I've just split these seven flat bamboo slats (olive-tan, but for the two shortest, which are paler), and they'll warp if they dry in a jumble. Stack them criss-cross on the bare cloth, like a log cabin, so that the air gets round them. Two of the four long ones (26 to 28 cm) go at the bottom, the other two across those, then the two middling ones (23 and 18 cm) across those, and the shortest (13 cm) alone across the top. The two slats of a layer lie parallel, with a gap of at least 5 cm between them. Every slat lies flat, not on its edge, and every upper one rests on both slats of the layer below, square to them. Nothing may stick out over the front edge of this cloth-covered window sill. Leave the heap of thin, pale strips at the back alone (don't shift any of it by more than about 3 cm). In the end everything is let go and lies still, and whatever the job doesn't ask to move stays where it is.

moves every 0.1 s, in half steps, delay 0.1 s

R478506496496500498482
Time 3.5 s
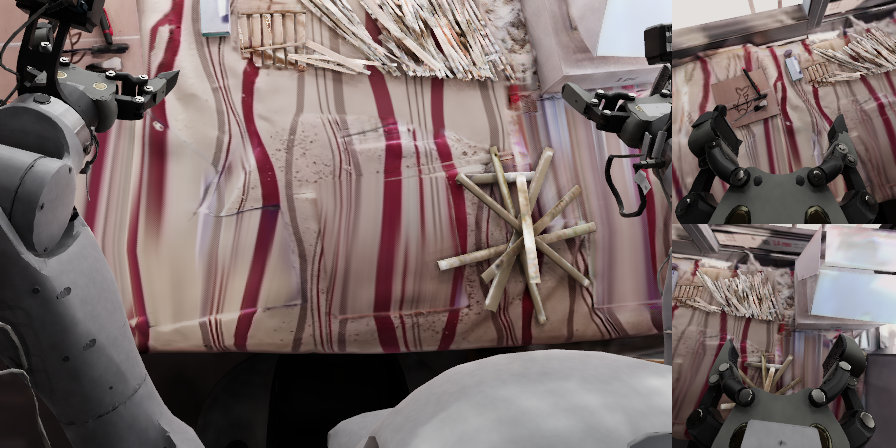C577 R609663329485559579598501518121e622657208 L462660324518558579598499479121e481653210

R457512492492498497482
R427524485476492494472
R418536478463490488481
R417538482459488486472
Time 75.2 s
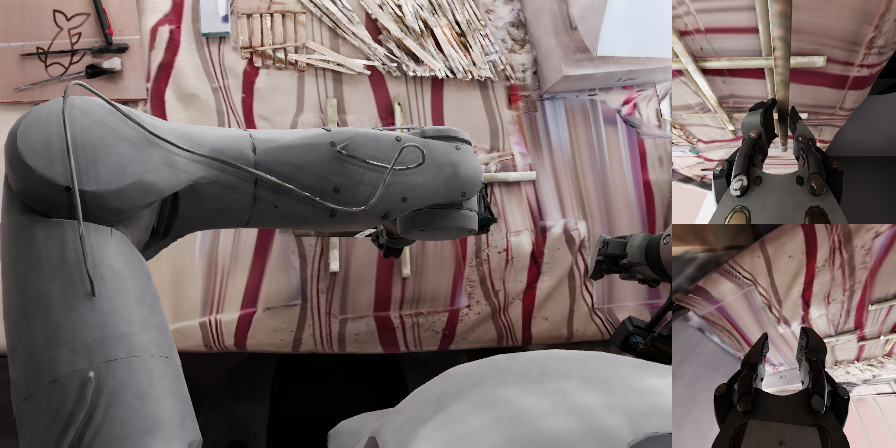C577 R619688273501600500405501531040e640548267 L543699286503600501503501400015e470610273

L494548546
L496542516
L495532506
L498516500498502500527
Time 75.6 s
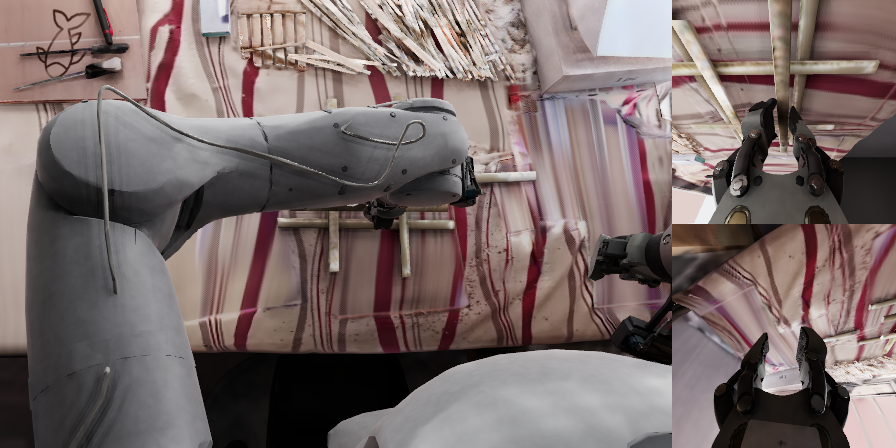C577 R619688273501600500405501531040e640548267 L542707294502600501504501400015e474612274

L498508500500502500527
L500502500500500500521
hold
hold
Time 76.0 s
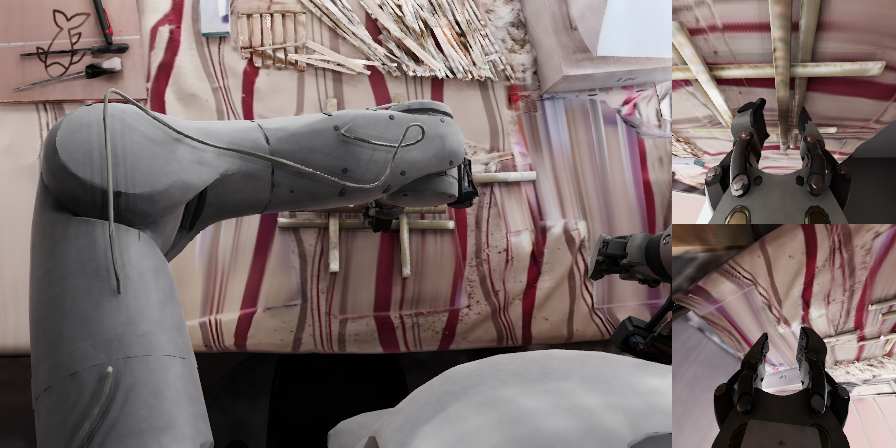C577 R619688273501600500405501531040e640548267 L542708294502600501503501400040e474612273

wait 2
L504482502
L510464505
L550446521502498496500
L585440532503496494500
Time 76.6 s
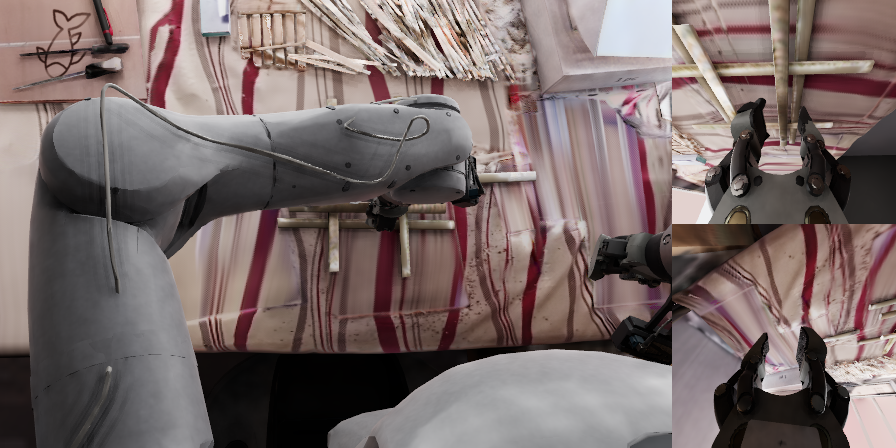C577 R619688273501600500405501531040e640548267 L544704294502600500503500400040e477611274

L614458543503496492500
L622482548503494494500
L617508541501494494500
L609524535499496494500
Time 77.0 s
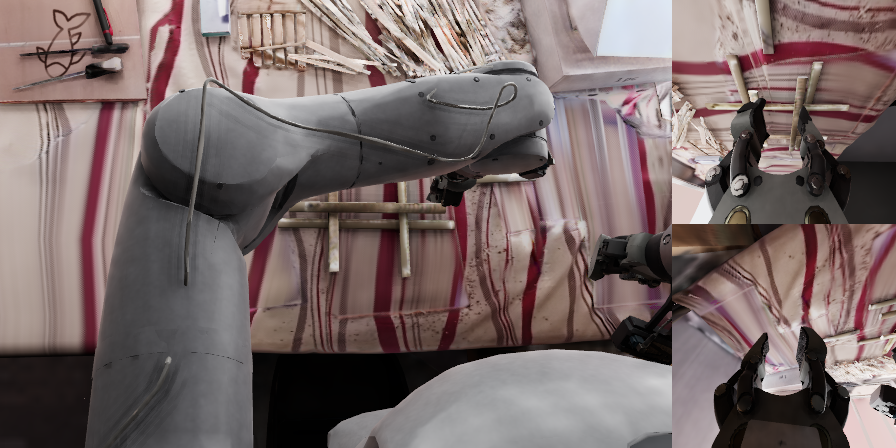C577 R619688273501600500405501531040e640548267 L566698303506600501507501400040e494610276

L580538526500496496500
L556542519
L525540510
L512530505
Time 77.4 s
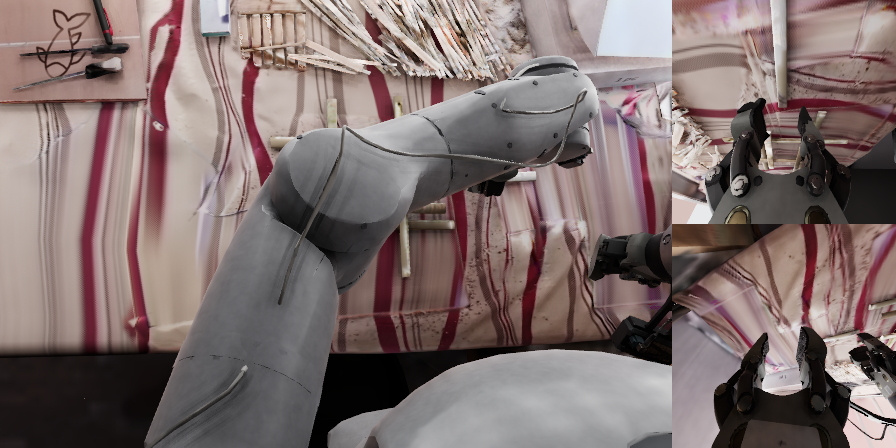C577 R619688273501600500405501531040e640548267 L582705308509600501508501400040e514613271

L502516502
L500506500
hold
hold
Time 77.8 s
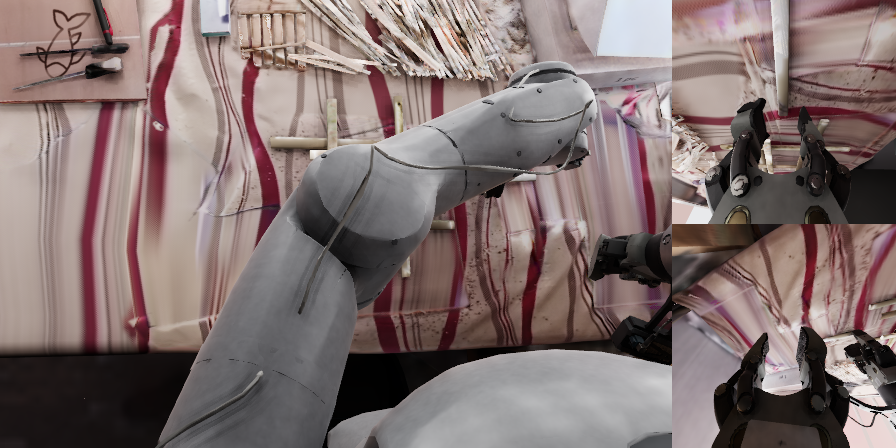C577 R619688273501600500405501531040e640548267 L582708308509600502509501400040e519614268

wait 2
L500506500
L502512500
L502514500
L500514500
L500514500
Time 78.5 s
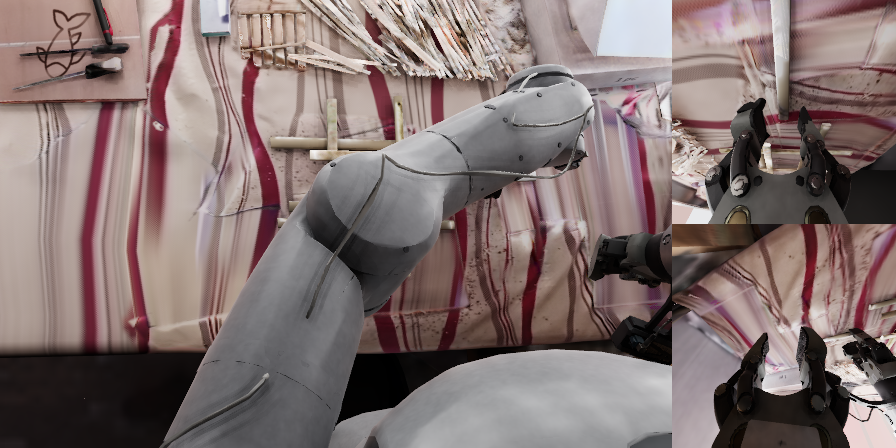C577 R619688273501600500405501531040e640548267 L583710308509600502509501400040e521615267

L500510500
L500506500
L500504502
hold
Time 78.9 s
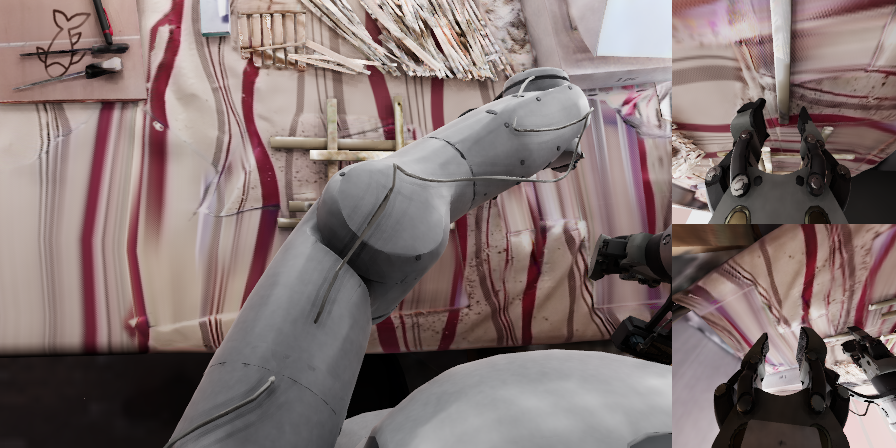C577 R619688273501600500405501531040e640548267 L583712308509600502509501400040e522615266

hold
hold
hold
L500500500500500498460
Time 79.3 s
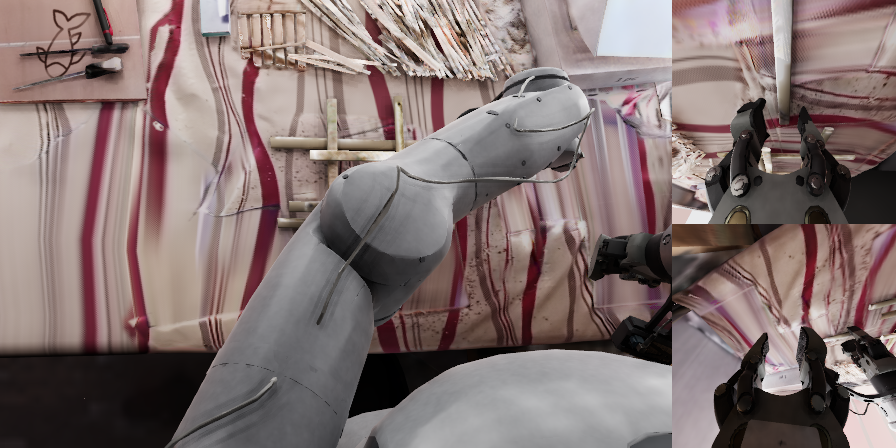C577 R619688273501600500405501531040e640548267 L583712308509600502509501400040e523615265

L500500500500500498460
L498500500500498500474
L500500500500498500487
L500500500498500500487
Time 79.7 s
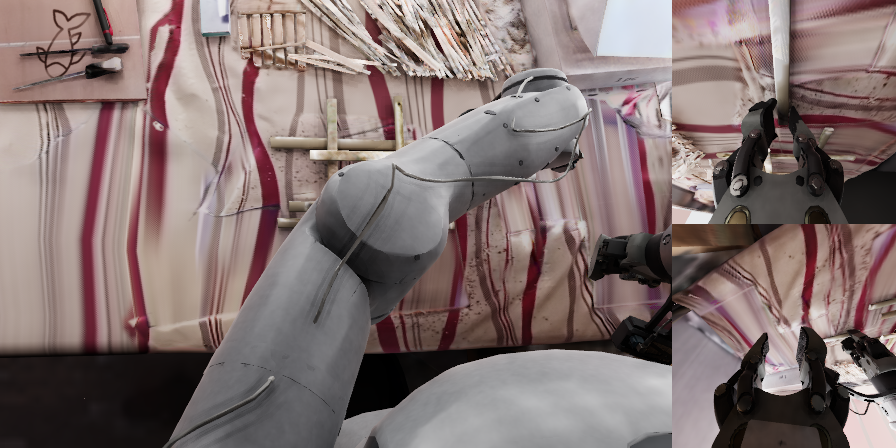C577 R619688273501600500405501531040e640548267 L583712308509600502509501400015e522615266

L500500500498500500487
L502486498
L502472498
L500456504
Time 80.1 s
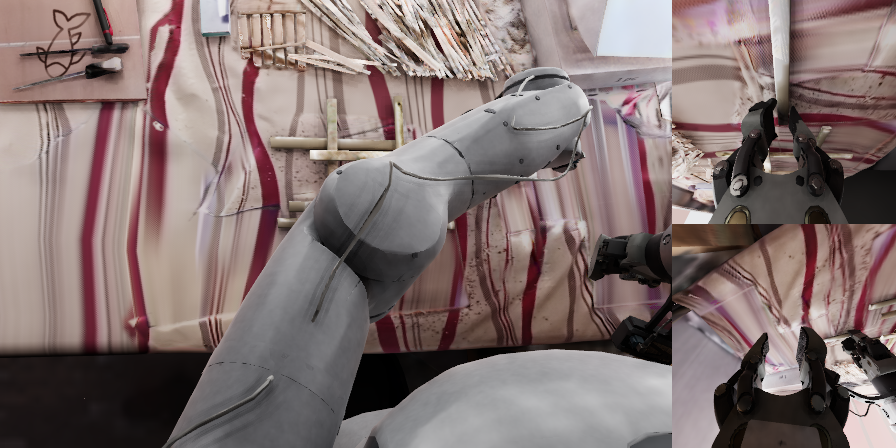C577 R619688273501600500405501531040e640548267 L583710308509600501509500400015e521615267

L500448504
L502456504
L502468504
L498484504
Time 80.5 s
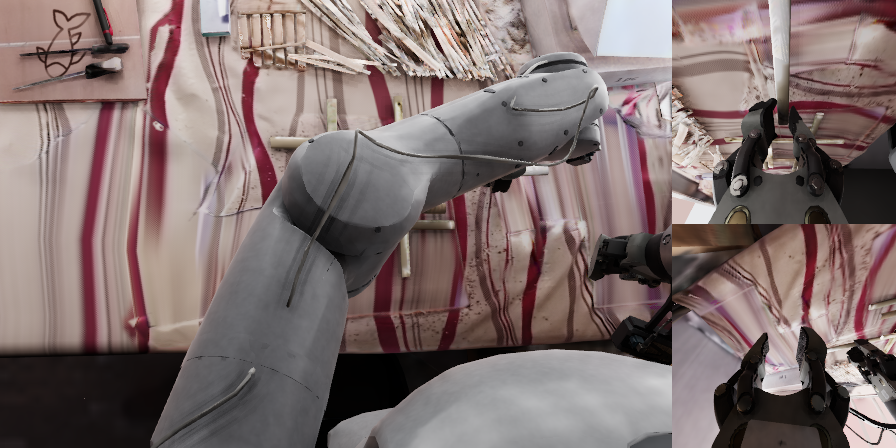C577 R619688273501600500405501531040e640548267 L583702308509600501509500400015e516612271

L498494504
hold
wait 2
L490494503500510500490
L482490504502520500490
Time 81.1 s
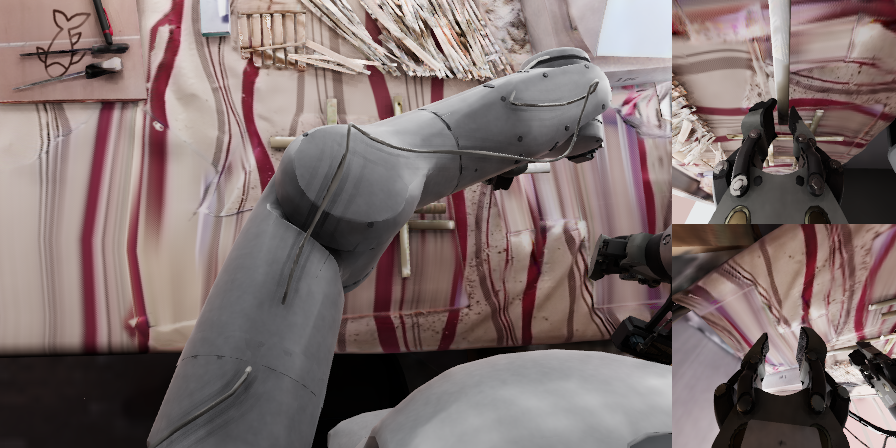C577 R619688273501600500405501531040e640548267 L583700308509600501508500400015e514611272

L461486510504542502490
L447484511502560502490
L434486516502566504490
L430488515504568504490
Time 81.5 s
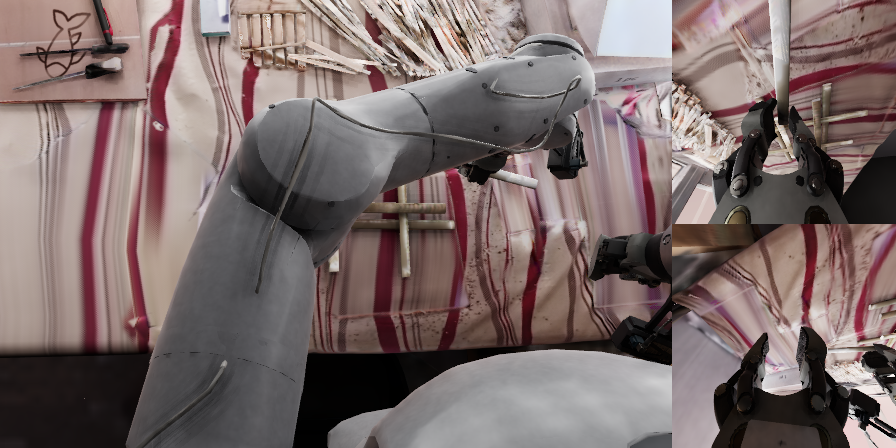C577 R619688273501600500405501531040e640548267 L574698309508600498473500404015e507608276

L430492513502568502490
L431494511500570502490
L430498513500570502490
L414498518503578506490e490410519
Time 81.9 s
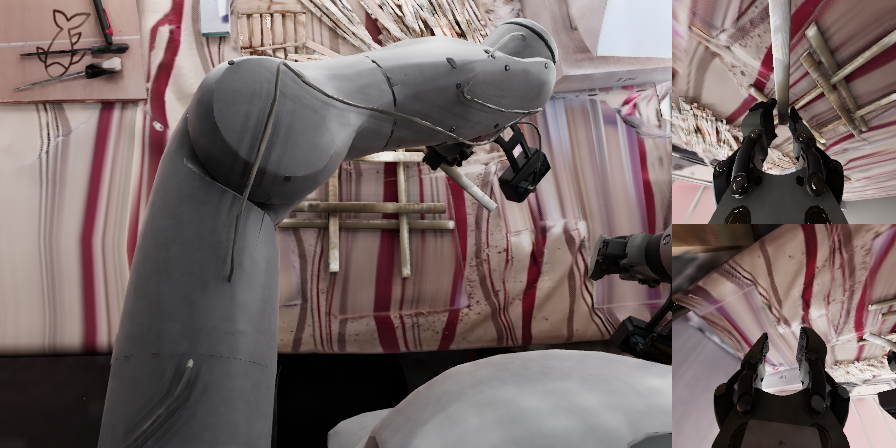C577 R619688273501600500405501531040e640548267 L563696311508600495431502427015e498600280

L406506517501582506490e489428511
L406512513499580506490e493438507
L413520510497572506490e502454504
L423524509499560508490
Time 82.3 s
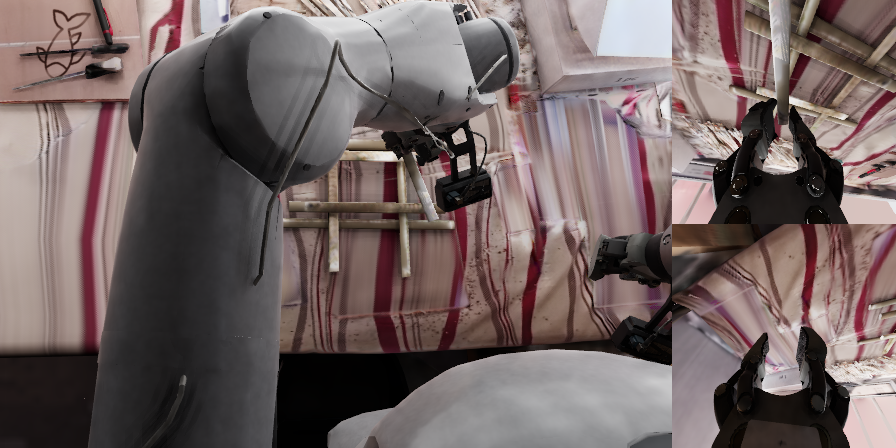C577 R619688273501600500405501531040e640548267 L551698314506600493405503469015e498588282

L449530507499538506490
L470536503498524502490
L482534500500512502490
L490526497
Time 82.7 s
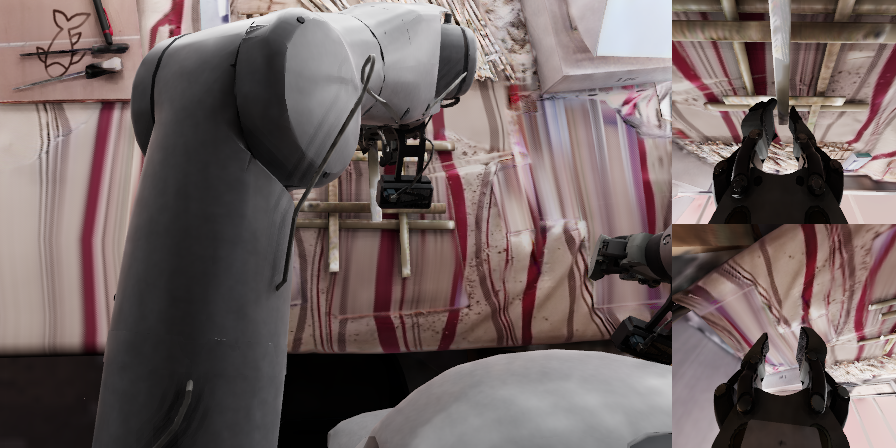C577 R619688273501600500405501531040e640548267 L542703316502600491400501495015e499586282

L498514498500502500527
L498508500500502500527
L498504500500502502521
hold
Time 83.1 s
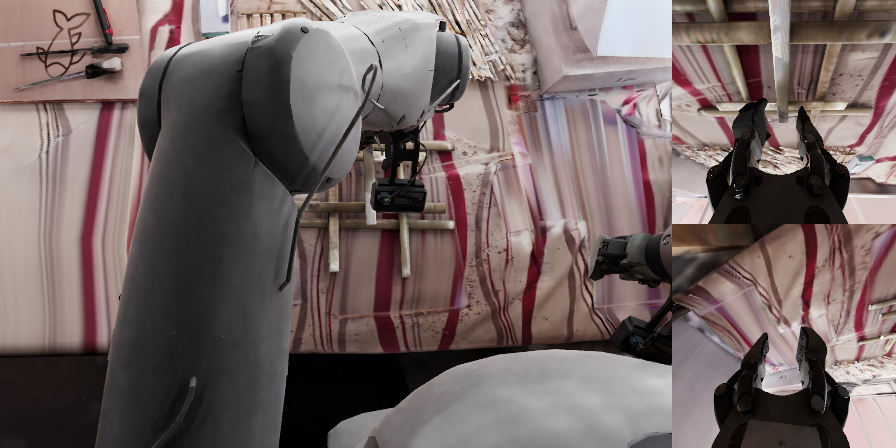C577 R619688273501600500405501531040e640548267 L542706316501600492400501497038e499588282

hold
L496502498
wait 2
L494482497500498500500
L490462497
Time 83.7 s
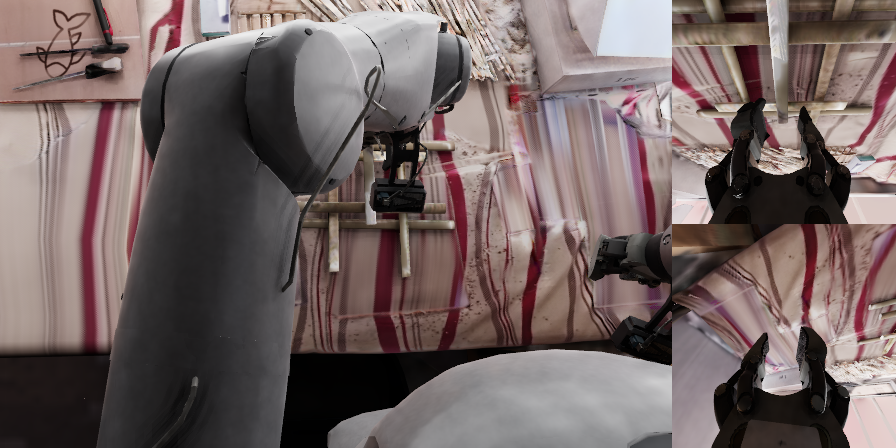C577 R619688273501600500405501531040e640548267 L541706315501600491400500497040e498587282

L462438494502486500500
L435424486502476500500
L410430475502472500500
L400442472504470500500
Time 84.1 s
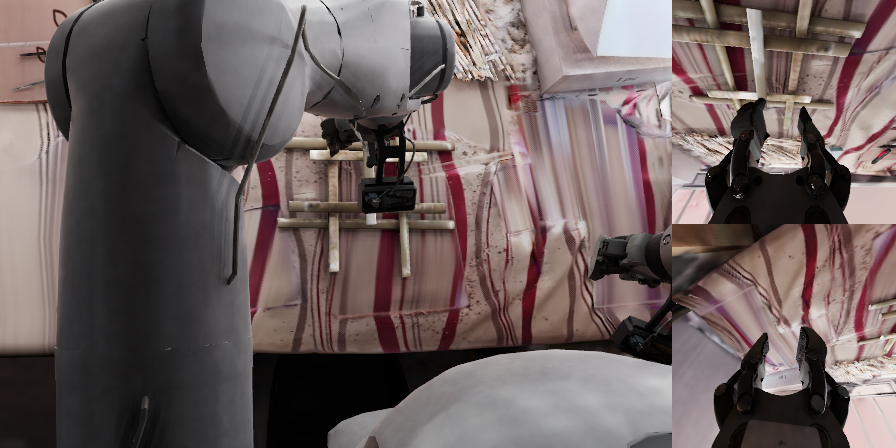C577 R619688273501600500405501531040e640548267 L530694312500600492401499485040e486577281

L393458468504466500500
L391464467504464498500
L387472465502464500500e408454455
L385478465502464500500e418456450
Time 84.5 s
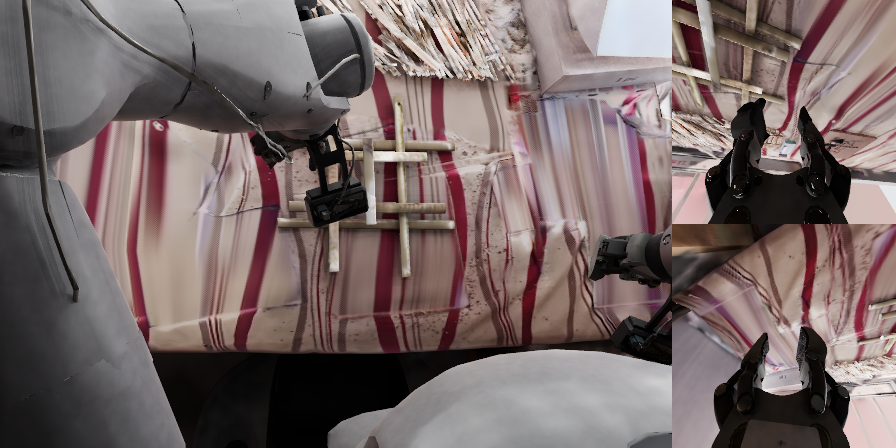C577 R619688273501600500405501531040e640548267 L508686305502600495408500461040e464568275

L383480467504466502500
L383484467504464500500
L402488471502468500500
L416492476502472500500
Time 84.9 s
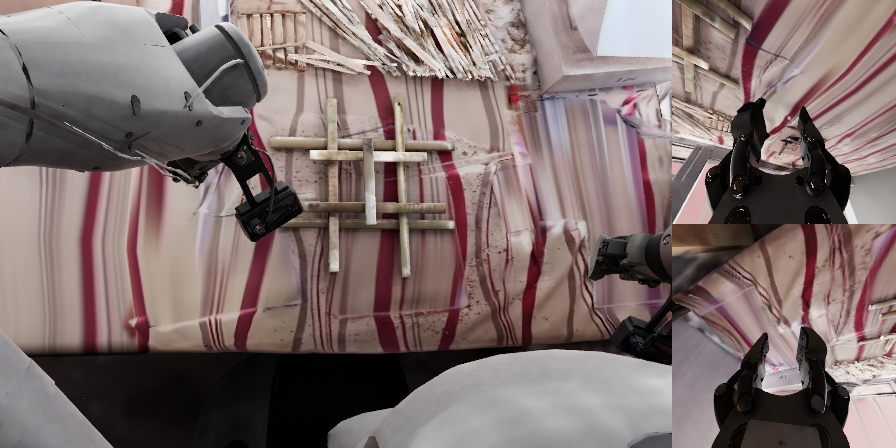C577 R619688273501600500405501531040e640548267 L484683298502600497420500439040e448562264

L445494485502482500500
L465496491502488500500e492482483
L484496496e504482496
L492498501
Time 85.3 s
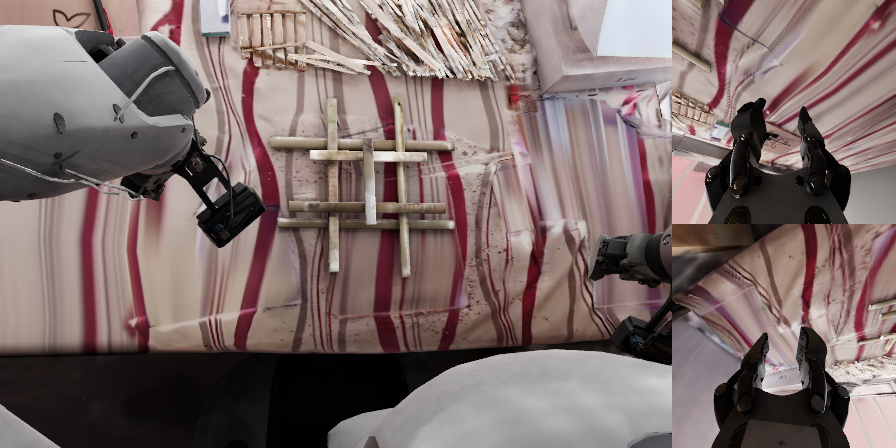C577 R619688273501600500405501531040e640548267 L474683295502600498429500430040e441560257

hold
hold
hold
hold
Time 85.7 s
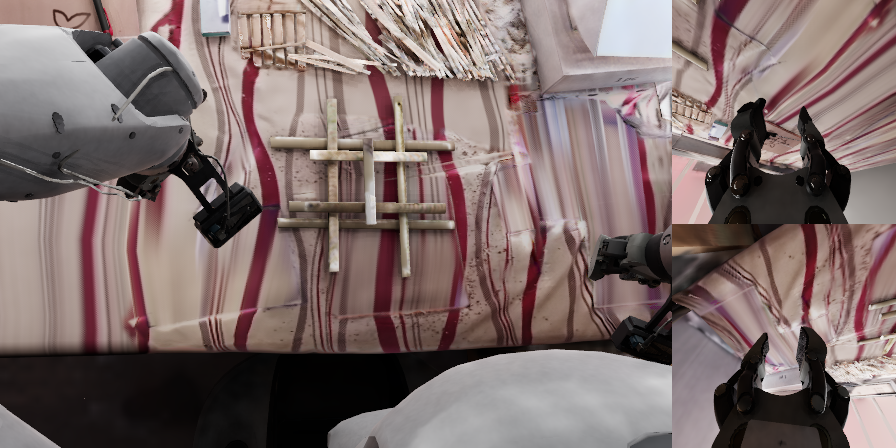C577 R619688273501600500405501531040e640548267 L473682295502600498429500430040e441559257

hold
hold
hold
hold
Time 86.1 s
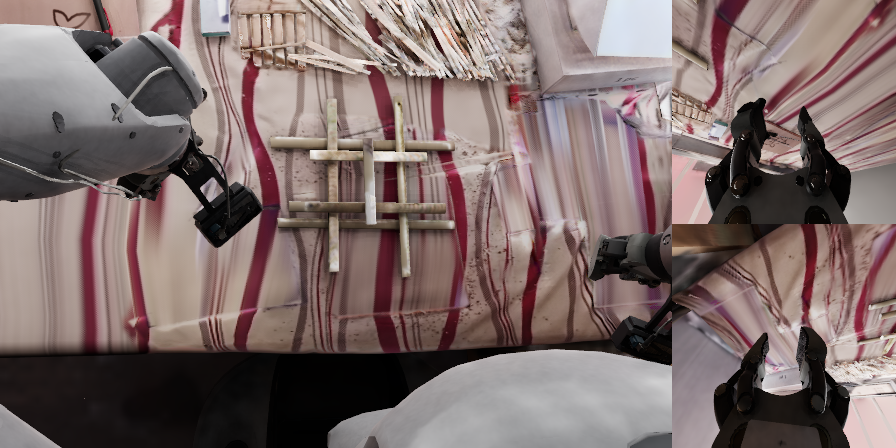C577 R619688273501600500405501531040e640548267 L473682295502600499429500430040e441559257

hold
hold
hold
hold
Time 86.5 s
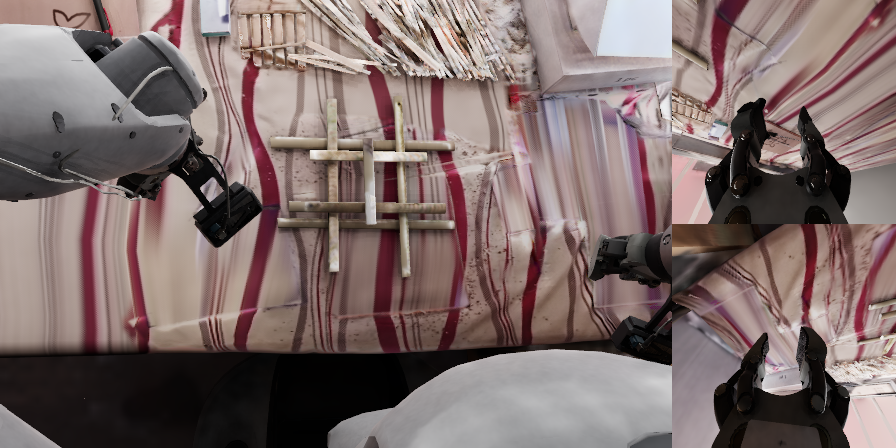C577 R619688273501600500405501531040e640548267 L473682295502600499429500430040e441559257

done
